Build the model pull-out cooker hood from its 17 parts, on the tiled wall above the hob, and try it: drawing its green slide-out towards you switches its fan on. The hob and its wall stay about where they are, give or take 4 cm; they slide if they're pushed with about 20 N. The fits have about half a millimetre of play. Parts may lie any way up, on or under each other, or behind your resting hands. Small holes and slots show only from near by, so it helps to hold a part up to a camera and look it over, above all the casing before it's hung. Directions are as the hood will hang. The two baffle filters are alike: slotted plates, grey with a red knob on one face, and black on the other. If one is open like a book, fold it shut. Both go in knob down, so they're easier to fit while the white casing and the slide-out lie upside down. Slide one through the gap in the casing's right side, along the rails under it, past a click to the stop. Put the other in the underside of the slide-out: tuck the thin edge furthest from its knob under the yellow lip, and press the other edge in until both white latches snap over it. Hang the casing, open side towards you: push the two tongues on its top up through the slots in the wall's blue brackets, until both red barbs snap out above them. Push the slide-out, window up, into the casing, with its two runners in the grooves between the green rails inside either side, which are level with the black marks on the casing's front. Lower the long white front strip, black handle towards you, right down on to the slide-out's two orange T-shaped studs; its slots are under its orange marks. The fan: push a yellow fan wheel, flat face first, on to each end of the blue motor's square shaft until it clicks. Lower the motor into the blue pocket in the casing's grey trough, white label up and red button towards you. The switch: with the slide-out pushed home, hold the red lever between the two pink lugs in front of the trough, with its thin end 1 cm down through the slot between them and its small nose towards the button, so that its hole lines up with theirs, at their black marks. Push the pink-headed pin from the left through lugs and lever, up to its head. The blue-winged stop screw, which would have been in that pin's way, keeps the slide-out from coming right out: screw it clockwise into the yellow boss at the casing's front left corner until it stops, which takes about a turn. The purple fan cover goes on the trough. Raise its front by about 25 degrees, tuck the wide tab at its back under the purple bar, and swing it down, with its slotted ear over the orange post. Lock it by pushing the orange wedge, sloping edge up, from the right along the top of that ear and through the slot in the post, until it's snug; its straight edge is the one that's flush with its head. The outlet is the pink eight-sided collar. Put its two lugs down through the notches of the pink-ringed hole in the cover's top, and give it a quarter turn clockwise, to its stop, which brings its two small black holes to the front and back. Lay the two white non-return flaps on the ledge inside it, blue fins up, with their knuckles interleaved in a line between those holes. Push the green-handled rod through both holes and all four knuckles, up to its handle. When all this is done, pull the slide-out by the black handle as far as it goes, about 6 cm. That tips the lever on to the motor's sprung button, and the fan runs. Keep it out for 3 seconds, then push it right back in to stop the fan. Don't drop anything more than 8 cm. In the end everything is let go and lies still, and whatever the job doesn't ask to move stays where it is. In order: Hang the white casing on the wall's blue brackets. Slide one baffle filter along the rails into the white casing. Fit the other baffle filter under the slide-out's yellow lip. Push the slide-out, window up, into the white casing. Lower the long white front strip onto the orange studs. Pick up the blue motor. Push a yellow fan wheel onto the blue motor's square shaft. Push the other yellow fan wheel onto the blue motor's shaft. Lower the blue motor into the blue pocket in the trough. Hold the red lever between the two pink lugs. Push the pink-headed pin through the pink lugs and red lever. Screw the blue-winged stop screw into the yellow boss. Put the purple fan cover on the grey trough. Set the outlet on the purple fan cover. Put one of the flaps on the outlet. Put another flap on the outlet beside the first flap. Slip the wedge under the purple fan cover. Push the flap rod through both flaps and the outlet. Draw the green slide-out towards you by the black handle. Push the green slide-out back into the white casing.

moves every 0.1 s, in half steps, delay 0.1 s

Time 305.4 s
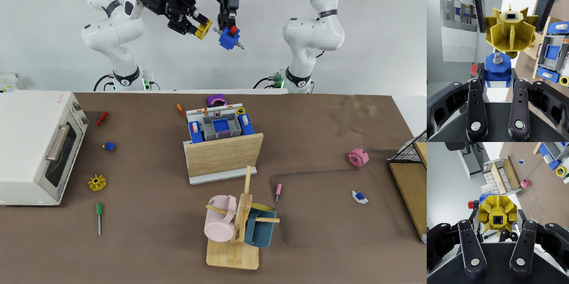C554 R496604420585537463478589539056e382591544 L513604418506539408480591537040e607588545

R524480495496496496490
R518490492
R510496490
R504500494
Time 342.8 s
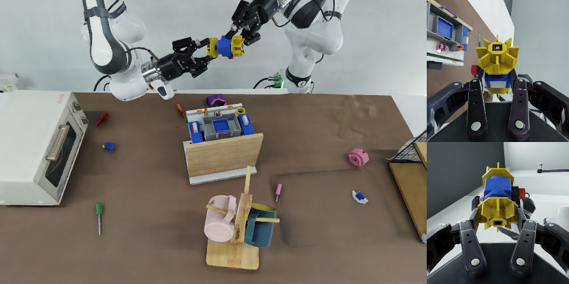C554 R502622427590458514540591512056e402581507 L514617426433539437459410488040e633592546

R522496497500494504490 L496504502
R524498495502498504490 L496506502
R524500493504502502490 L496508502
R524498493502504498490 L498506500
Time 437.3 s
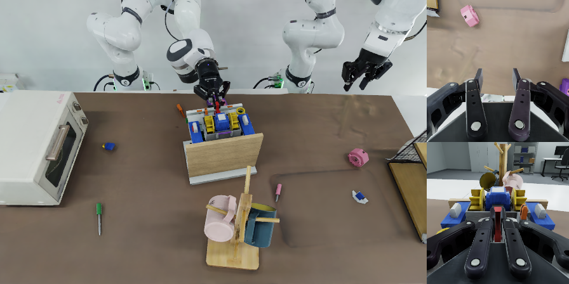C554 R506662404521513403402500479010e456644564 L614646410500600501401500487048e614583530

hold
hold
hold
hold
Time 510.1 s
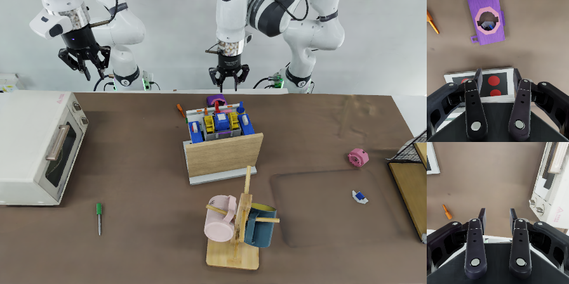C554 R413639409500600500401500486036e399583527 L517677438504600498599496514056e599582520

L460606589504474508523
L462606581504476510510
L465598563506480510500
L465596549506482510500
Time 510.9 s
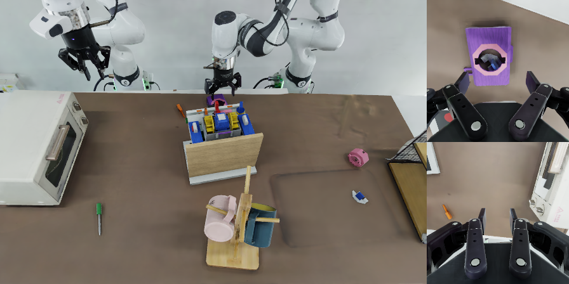C554 R413639409500600500401500486036e399583527 L514704454503600497596498529086e597582519

L470518505506496506500
L470508505504496504500
L472506505504496504500
L472506505504496504500
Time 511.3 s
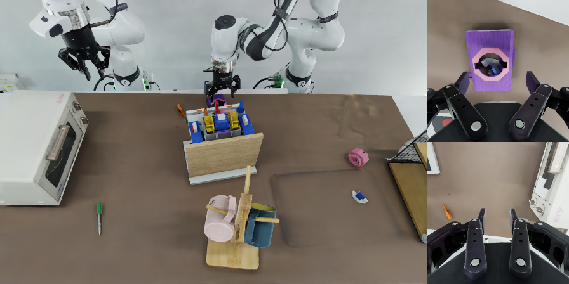C554 R413639409500600500401500486036e399583527 L513707454502600498596498529086e596582517

L474506505504498504500
L478506503
L484504502
L492500498
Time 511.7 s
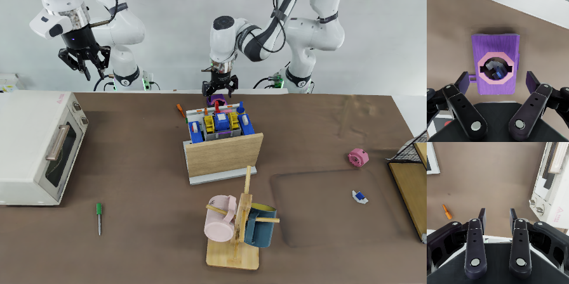C554 R413639409500600500401500486036e399583527 L510707455501600499595500531086e595582515

L498498496
L502498496
L504496498
L504496500
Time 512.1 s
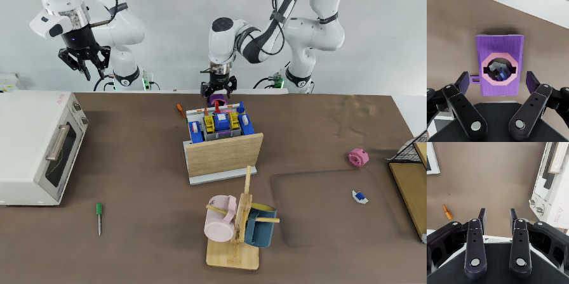C554 R413639409500600500401500486036e399583527 L509708455500600500595500531086e595582513

L504496502
L504496502
L506496500
L506496500
L506496500
L506512500
L508528500
L508538500
L506546500
L500550502
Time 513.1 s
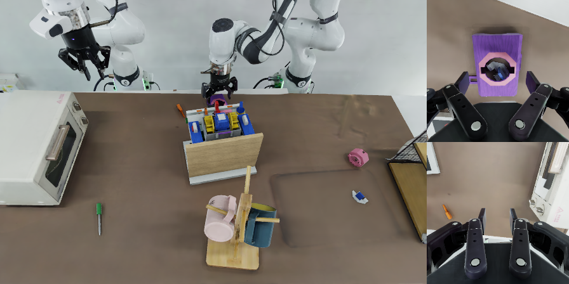C554 R413639409500600500401500486036e399583527 L510709455501600499595499530086e595582512

L494550502
L492546504
L492542504
L492532504
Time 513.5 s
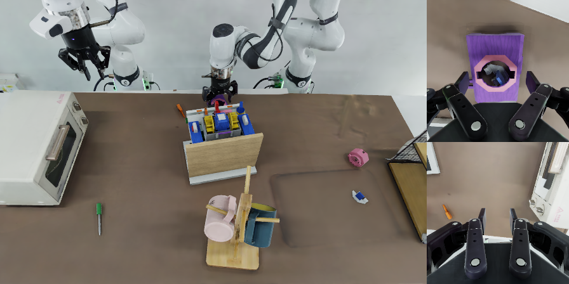C554 R413639409500600500401500486036e399583527 L511714455501600499595499530086e593583509

L494524502
L494518502
L496514502
L496512502
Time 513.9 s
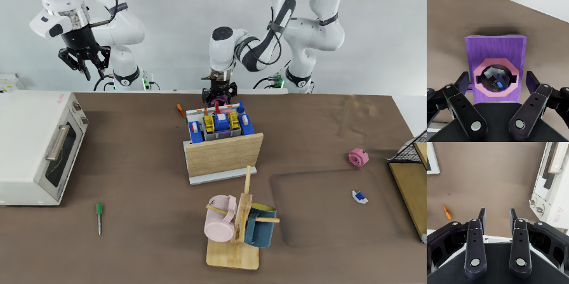C554 R413639409500600500401500486036e399583527 L510716455501600499595499530086e592583507

L496512502
L498510500
L500506498
L500502496
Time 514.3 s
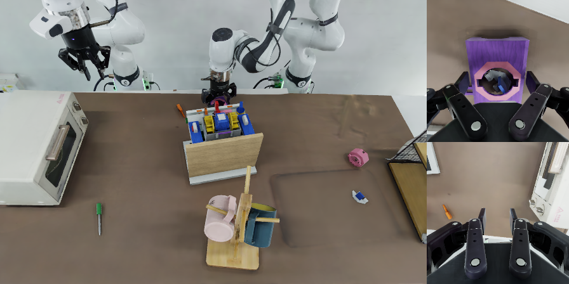C554 R413639409500600500401500486036e399583527 L510718455501600500595500530086e592583506

hold
hold
hold
hold
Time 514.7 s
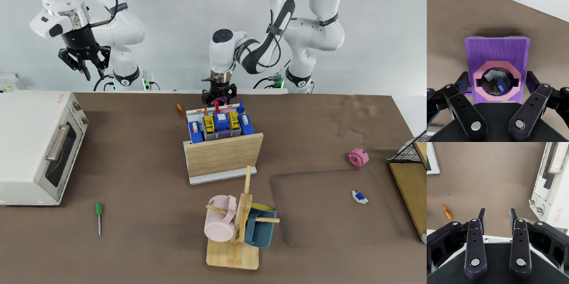C554 R413639409500600500401500486036e399583527 L510718455500600500595500531086e592583505

hold
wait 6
L502500500500500500460
L502500500500500498460
L502500500500500498460
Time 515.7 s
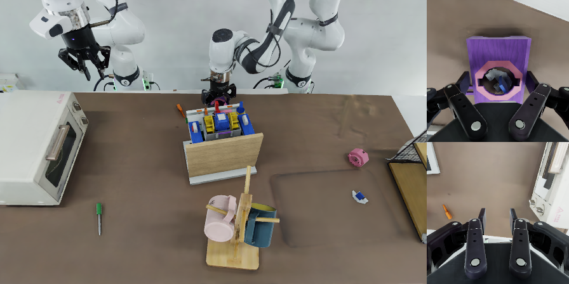C554 R413639409500600500401500486036e399583527 L510718455500600500595500531080e592583505

L502500502500500500460
L502500502502500500460
L502500502502500500460
hold
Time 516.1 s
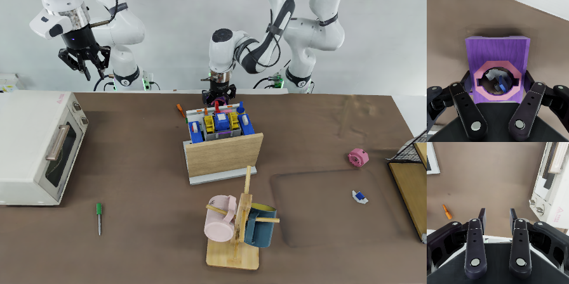C554 R413639409500600500401500486036e399583527 L510718455500600500595500530076e592583505

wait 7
L502488502
L500478502
L500460500
L498444498
L498414496494498502490
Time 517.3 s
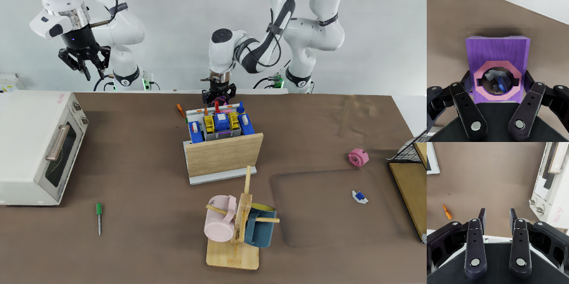C554 R413639409500600500401500486036e399583527 L510716455501600503595498531076e592583506

L498390496494496502490
L490370492496478502490
L482360490498462504490
L470358483502440504490
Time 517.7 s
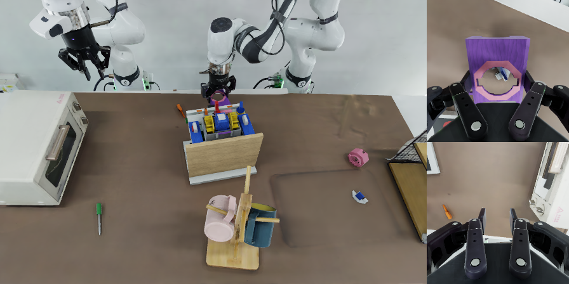C554 R413639408500600500401500486036e399583527 L508701454500600504592498539076e595582513

L463362477506424502490
L461374471510412502490
L459386463512408500490
L461398459514406500490
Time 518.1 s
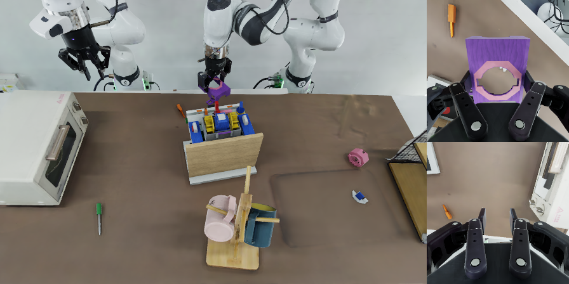C554 R413639408500600500401500486036e399583527 L504683451498600507574497567076e597582516

L459408457516404498490
L457420455520404496490
L455428453522404497490
L455434451522406495490
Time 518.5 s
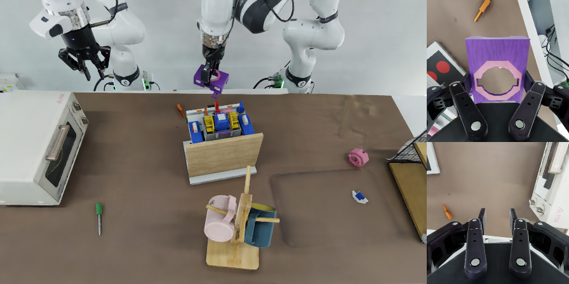C554 R413639408500600500401500486036e399583527 L501668445496599511534491594076e596582513

L457436449522406493490
L461438447522406491490
L465440443522406489490
L469444439522406487490
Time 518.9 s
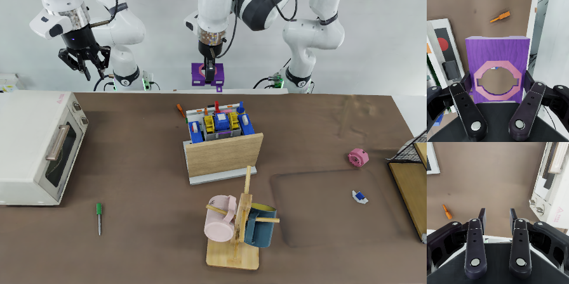C554 R413639408500600500401500486036e399583527 L497657438492598520481479596076e594583503

L475446437520406484490
L479450436520406482490
L484454434520408480490
L488456432518408478490
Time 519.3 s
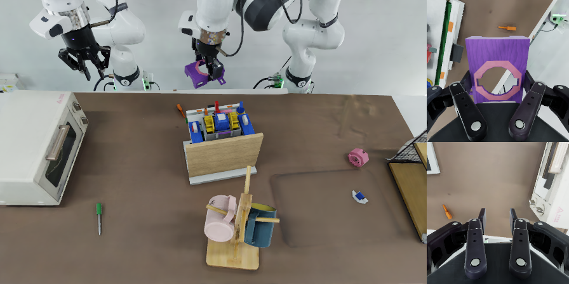C554 R413639408500600500401500486036e399583527 L495649432489596526442473577076e592585495

L492460432519408474490
L494464430519408472490
L496468430519410470490
L496474430517410468490
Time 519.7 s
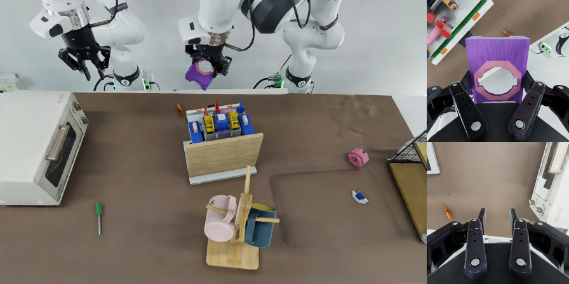C554 R413639408500600500401500486036e399583527 L496642425486594531412474539076e591588486

L496476432517410468490
L498480432515410466490
L502482434515410464490
L504486434515410462490
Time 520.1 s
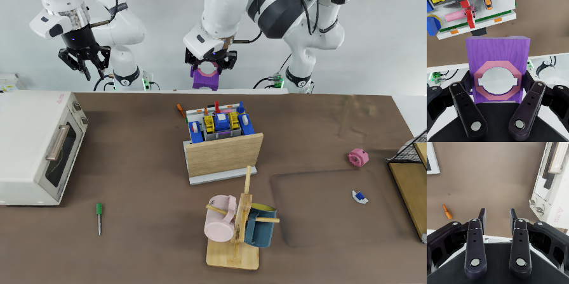C554 R413639408500600500401500486036e399583527 L497637418484592535401486493076e589592478

L506490434515412462490
L507494436515412460490
L507498436513412458490
L509502438513412458490
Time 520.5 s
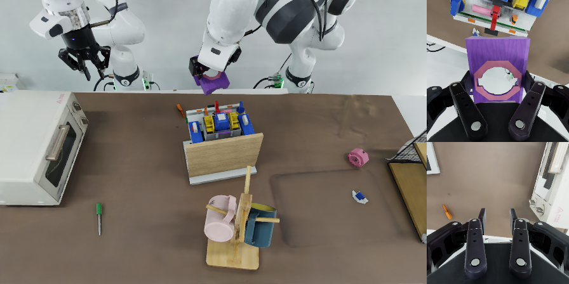C554 R413639408500600500401500486036e399583527 L501634411485591538413506451076e586597471

L509506440511412456490
L511512442511412456490
L511518442509412456490
L513526444509412454490
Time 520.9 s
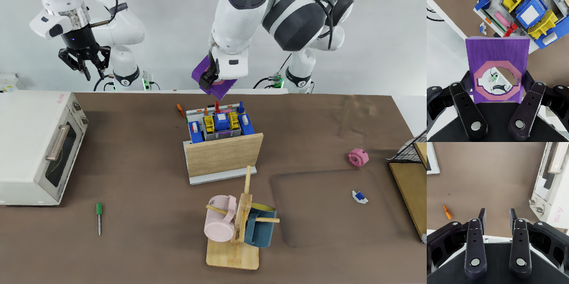C554 R413639408500600500401500486036e399583527 L504633405486590540445527421076e583602465

L515532446509412454490
L515548446507414454490
L515562448505418454490
L513578450503436462490
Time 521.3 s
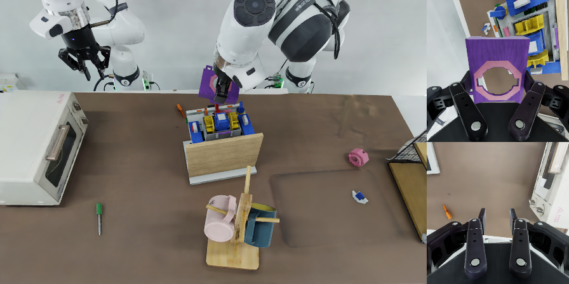C554 R413639408500600500401500486036e399583527 L508638398488590542495541409076e581607460

L509588450501452472490
L503586450496470482490
L501582452494480488490
L499556464494488490490
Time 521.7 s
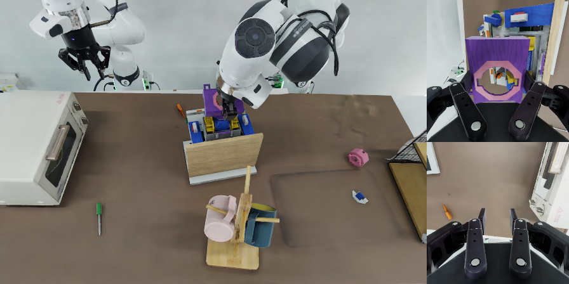C554 R413639408500600500401500486036e399583527 L510647393490590543513544411076e581609458

L499536474494490492490
L498520480492492494490
L496514482492492494490
L496514482492492494490
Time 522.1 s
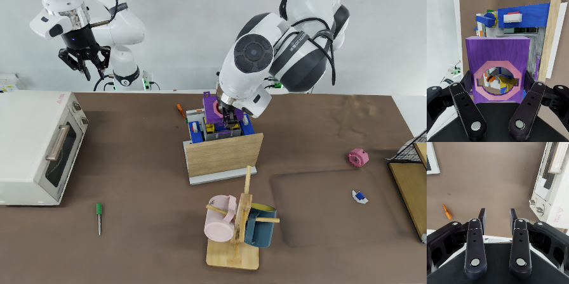C554 R413639408500600500401500486036e399583527 L510651392490590543515544412076e581610457

L498514482492492494490
L498512486494494494490
L498510492496496496490
L498506498
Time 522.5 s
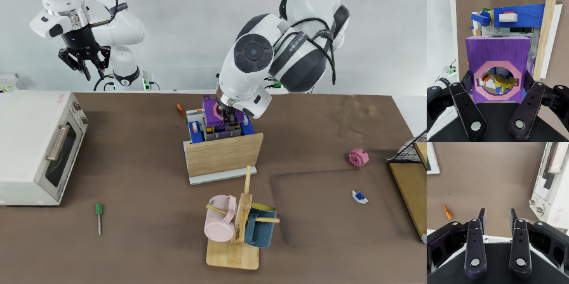C554 R413639408500600500401500486036e399583527 L510653390490591541518542411076e580610457

L498504500
hold
hold
hold
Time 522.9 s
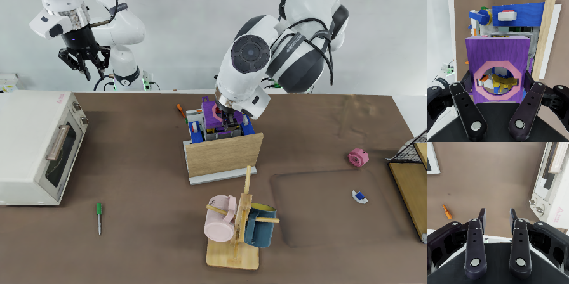C554 R413639408500600500401500486036e399583527 L510654389491591540519541411076e580610458

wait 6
L502502500
L502508500
L502510500
L502508502
L502504502
hold
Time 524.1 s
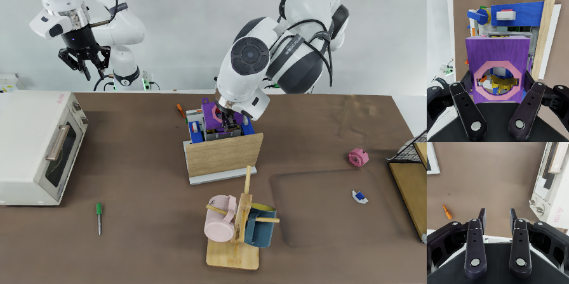C554 R413639408500600500401500486036e399583527 L510655389491591540520541411076e580610458

hold
hold
L502504502
L502508500
L502510500
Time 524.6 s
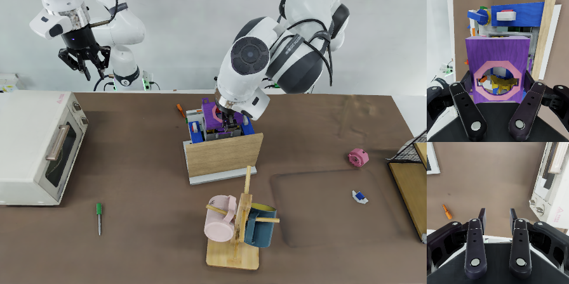C554 R413639408500600500401500486036e399583527 L510655389491591540520541411076e580610458

L502512500
L502512500
L502512500
L504512498
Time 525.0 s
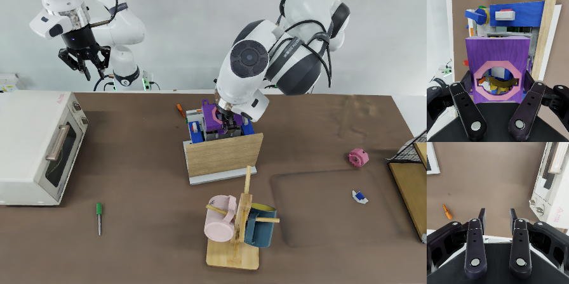C554 R413639408500600500401500486036e399583527 L510657389491591540521541411076e581609458

L504512498
L504508500
L504508500
L504506500
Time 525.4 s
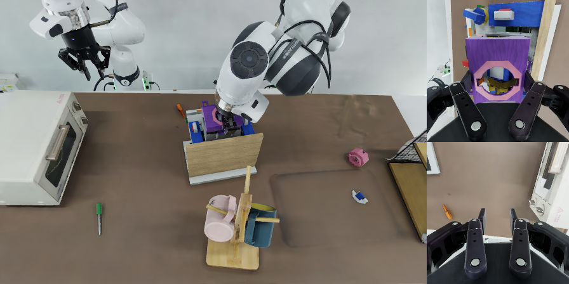C554 R413639408500600500401500486036e399583527 L510657389491592539521540411076e581608459

L504506500
L504506500
L504506500
L502506500
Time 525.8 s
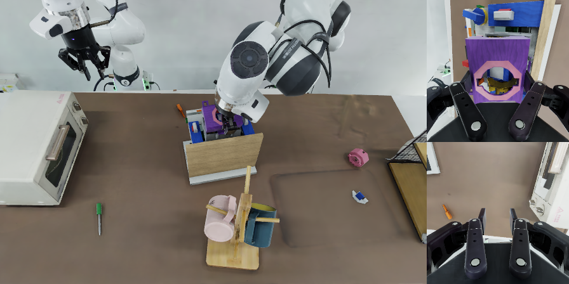C554 R413639408500600500401500486036e399583527 L510657389491592539520540411076e581608459

L502506500
L500506502
L500506502
L498506502
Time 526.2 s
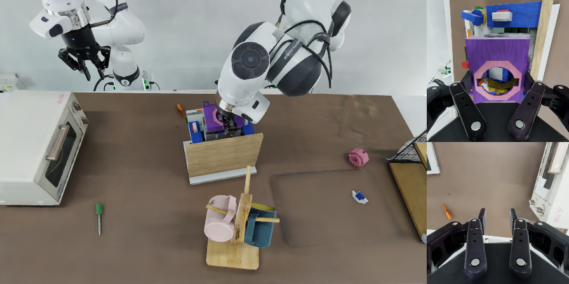C554 R413639408500600500401500486036e399583527 L510658389491592539519540410076e581608459

L498506502
L498506502
L500502500
L500498498
L498498498
L496500496
L496500496
L498500496
L498500496
L500500496
L502500494
L502500494
L500502492
L500502492
L498502490
L496502490
L498502490
L498502488
L500504488
L500504488
L500504490
L500504490
L500504490
L500504490
L500504490
L500504490
L500504490
L500504490
L500504490
L500504490
L500504490
L500504490
L500504490
L498502492
L498500496
L496498498
L496496500
L494496500
L494496500
L494496500
L494496498
L496496498
L498498496
L498500494
L500500494
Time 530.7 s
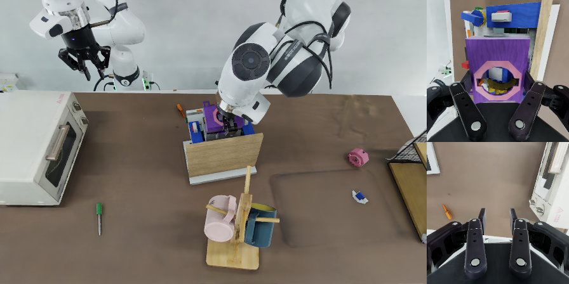C554 R413639408500600500401500486036e399583527 L510658389491591540519541411076e581609458

L500500492
L500502492
L498502490
L498502488
